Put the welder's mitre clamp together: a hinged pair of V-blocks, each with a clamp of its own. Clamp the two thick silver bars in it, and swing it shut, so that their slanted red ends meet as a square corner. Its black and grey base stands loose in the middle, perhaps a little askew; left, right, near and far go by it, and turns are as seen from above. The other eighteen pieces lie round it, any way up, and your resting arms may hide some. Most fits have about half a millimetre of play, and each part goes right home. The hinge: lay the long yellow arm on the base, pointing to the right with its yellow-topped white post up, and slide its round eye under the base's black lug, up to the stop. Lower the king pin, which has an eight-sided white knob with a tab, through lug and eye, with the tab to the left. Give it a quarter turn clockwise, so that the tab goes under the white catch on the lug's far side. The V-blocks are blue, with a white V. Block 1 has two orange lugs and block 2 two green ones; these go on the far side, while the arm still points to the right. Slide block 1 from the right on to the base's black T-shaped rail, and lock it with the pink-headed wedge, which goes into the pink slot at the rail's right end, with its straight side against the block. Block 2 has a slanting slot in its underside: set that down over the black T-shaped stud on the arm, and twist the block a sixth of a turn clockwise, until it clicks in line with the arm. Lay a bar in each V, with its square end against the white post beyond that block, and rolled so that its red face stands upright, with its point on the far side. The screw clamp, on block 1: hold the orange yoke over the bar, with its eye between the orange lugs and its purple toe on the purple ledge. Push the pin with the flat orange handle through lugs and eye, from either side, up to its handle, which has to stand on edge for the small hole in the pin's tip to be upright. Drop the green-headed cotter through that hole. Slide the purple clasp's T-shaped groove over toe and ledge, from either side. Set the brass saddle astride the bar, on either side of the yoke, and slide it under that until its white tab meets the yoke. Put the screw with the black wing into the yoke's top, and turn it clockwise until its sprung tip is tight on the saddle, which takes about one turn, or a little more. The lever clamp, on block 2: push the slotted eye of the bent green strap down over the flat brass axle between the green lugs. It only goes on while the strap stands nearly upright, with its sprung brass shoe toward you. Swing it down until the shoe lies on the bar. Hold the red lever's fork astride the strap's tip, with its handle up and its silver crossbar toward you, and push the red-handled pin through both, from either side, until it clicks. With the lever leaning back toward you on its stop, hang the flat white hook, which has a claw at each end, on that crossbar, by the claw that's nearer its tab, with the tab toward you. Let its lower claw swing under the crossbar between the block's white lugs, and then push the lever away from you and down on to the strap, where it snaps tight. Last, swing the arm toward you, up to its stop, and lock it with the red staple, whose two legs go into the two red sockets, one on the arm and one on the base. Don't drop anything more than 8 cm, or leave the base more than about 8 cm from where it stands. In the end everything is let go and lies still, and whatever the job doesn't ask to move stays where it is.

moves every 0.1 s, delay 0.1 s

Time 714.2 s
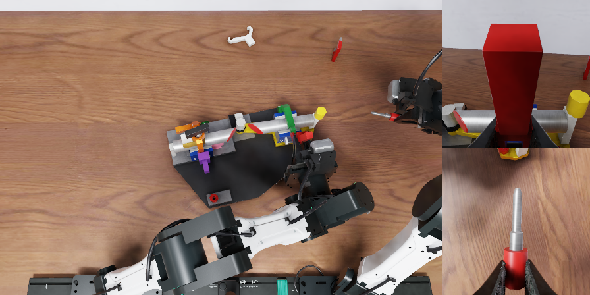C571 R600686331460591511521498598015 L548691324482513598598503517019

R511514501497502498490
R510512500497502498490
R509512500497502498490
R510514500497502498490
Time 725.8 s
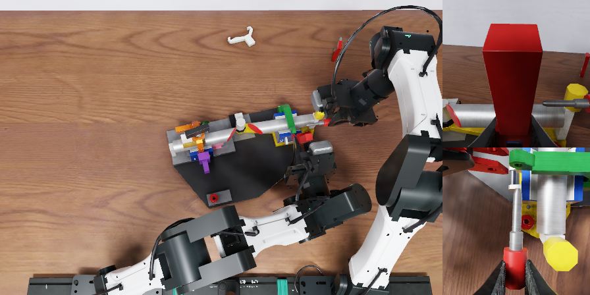C571 R568698335461591486485508598015 L549694324484513598599501516019

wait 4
L499499500500500499490
hold
hold
L499498500
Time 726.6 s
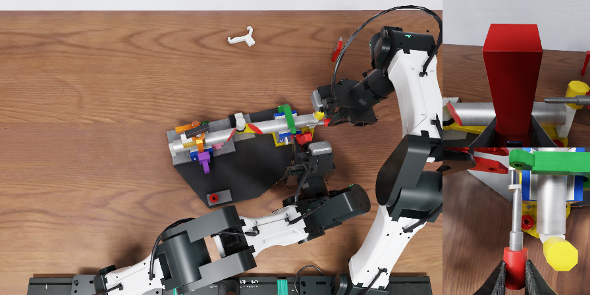C571 R568698335461591486485508598015 L549695324484513598599502516019

L499498501
L499497501
L499497501
L499497501
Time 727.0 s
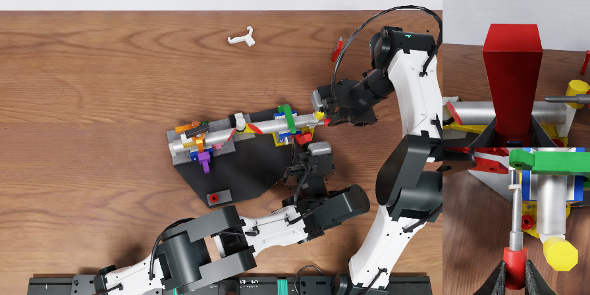C571 R568698335461591486485508598015 L549695324484513598599501516019

L499496501
L499496501
L499496501
L499496501
L500496501
L499496501
L500496501
L500496501
L499496501
L500496501
L499496501
L500496501
L500496501
L500496501
L500496501
L500496501
L500496501
L500496501
L500496501
L500496501
L500496501
L500496501
L500497501
L499497502
L499497502
L500497503
L500497503
L500497503
L500498503
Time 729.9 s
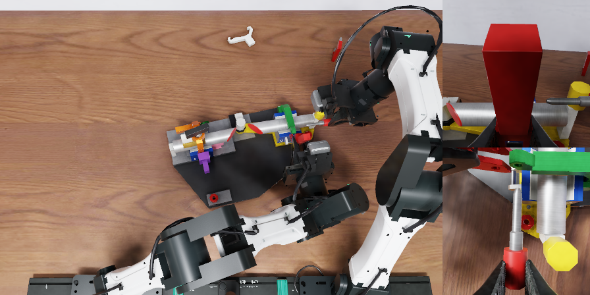C571 R568698335461591486485508598015 L548695325484513598599500516019

L500498503
L500499503
L500499504
L500500504
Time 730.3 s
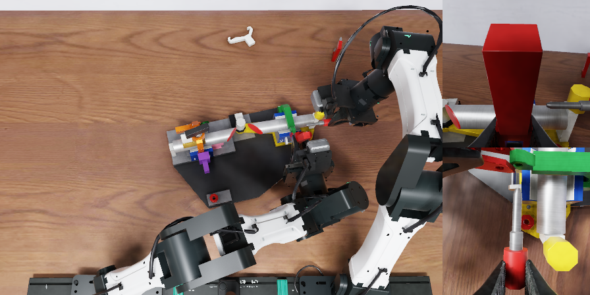C571 R568698335461591486485508598015 L548695326484513598599500516019

L499501505
L500501504
L499503504
L500503503
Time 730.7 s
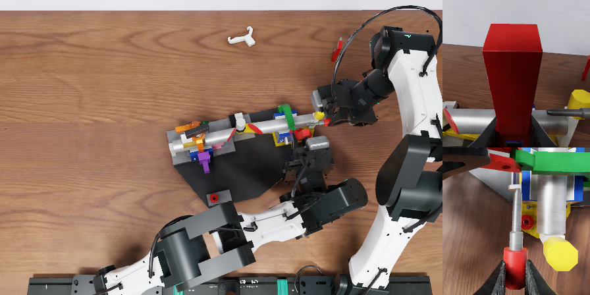C571 R568698335461591486485508598015 L548694327484513598599499516019

L500503502
L500504501
L500504500
L500504500
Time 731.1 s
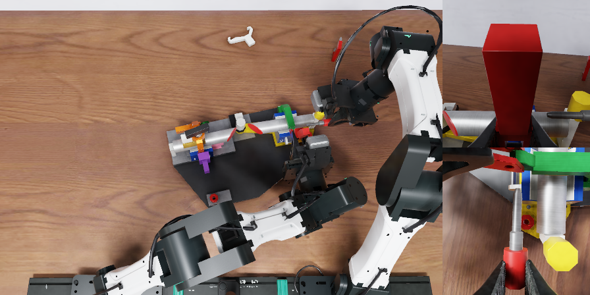C571 R568698335461591486485508598015 L548694328484513598599499516019

L500504500
L500503500
L500504500
L500504500
L500504500
L500504500
L500504500
L500504500
L500504500
L500504500
L499504500
L499503500
L499504500
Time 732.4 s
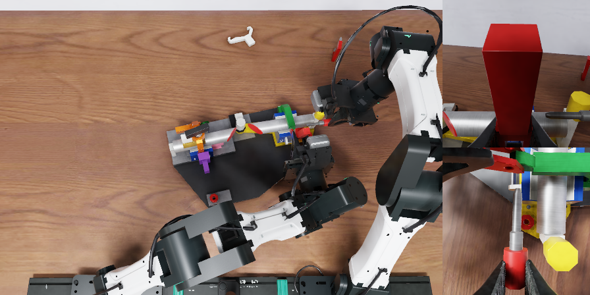C571 R568698335461591486485508598015 L548694328484513598599499516019

L499504500
L499504500
L499504500
L499504500
L499504500
L499504500
L499504500
R500504500 L499504500
R499507500500499500490 L499504501
R499510500 L499503501
R498510500499498500490 L500501502
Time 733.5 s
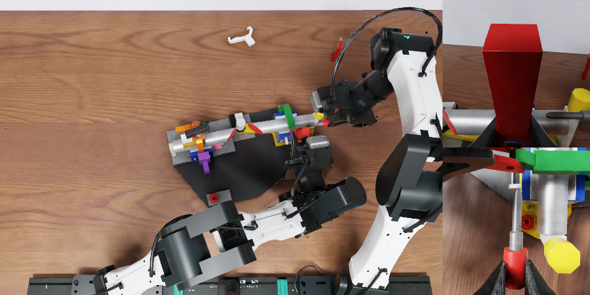C571 R568700335461591486485508598015 L548695328484513598599500516019

R498509499 L500501501
R498507500 L500501501500499500490
R499505500 L500500501
R499504500 L500500502
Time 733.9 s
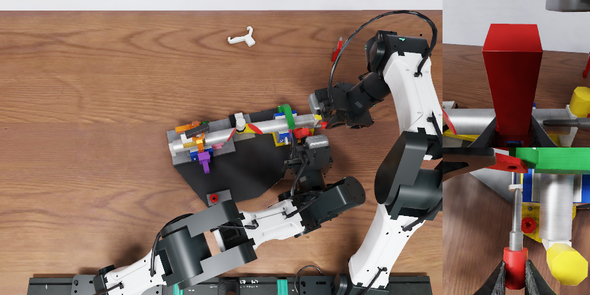C571 R567702334461591485484510598015 L548696328484513598599501516019

R498504500 L501498502
R498503500 L501498503
R497502500 L502498502
R498501500 L502497503
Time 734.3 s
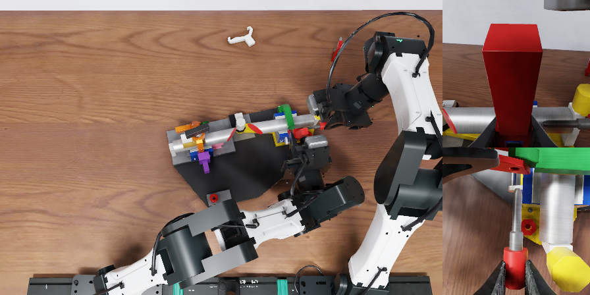C571 R566703334461591484483510598015 L548697328484514598599502516019

R498501500 L502497503
R498500500 L502495503
R497500500 L502495502
R498499500 L502494502
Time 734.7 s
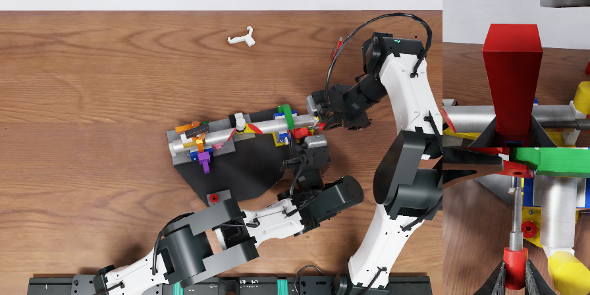C571 R566703334461591484483510598015 L548698329484514598599502516019

L502494502
L502494502
L502494502
L502494502
L502494501
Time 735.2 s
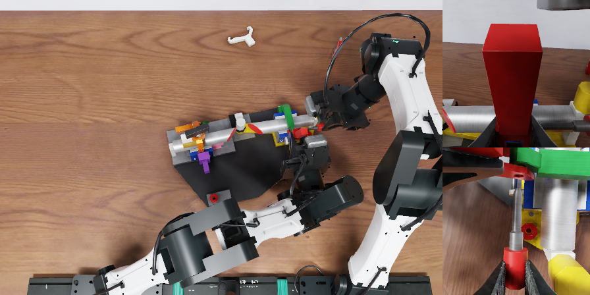C571 R565703334462591484483510598015 L548698329484514598599502516019

R500498500 L502494501
R500498500 L502494501
R500498500 L502494502
R500497501 L502494501
R500497501 L502494501
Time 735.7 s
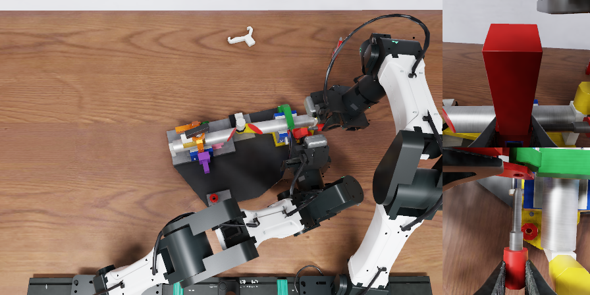C571 R565704334462591484483510598015 L548698329484514598599502516019

R500497501 L502494501
R500497501 L502494502
R500497501 L502494501
R500497501 L502494501
R500497501 L502494501
R500497501 L502494501
R500497501 L502494501
R500497501 L502494501
R500497501 L501496501
R500497501 L500497500
R500497501
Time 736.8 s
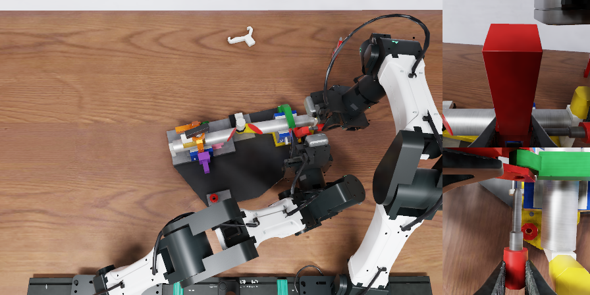C571 R565704334462591484483510598015 L548697329484514598599500516019

R500497501
R500497501
R500497501
R499497501 L500499500500498500490
R499497501
R498497501
R498497501 L499502500
